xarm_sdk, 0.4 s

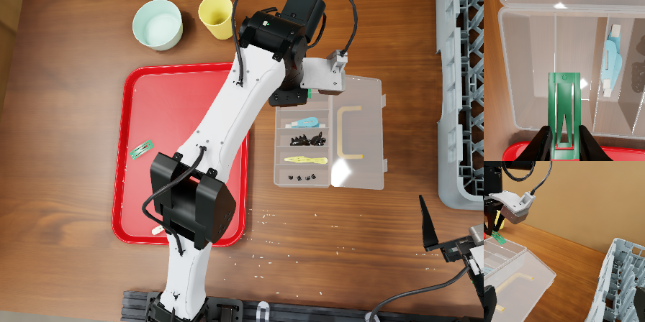R 237 -194 206, 94 34 -2, 34 -92 22, 94. L 440 63 111, 9 -2 -100, -100 -5 -8, 20. Camera 149 3 869, 19 19 -96, 5 -98 -18
right.set_servo_cartesian([236.6, -194.1, 205.8, 94.5, -77.4, 105.6])
right.set_gripper_position(850)
left.set_servo_cartesian([439.7, 63.2, 111.3, -175.2, -1.6, -87.3])
left.set_gripper_position(182)

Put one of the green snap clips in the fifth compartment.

right.set_servo_cartesian([236.6, -194.3, 205.9, 94.5, -77.4, 105.6])
left.set_servo_cartesian([439.3, 43.3, 122.3, -174.5, -2.9, -89.0])
left.set_gripper_position(153)
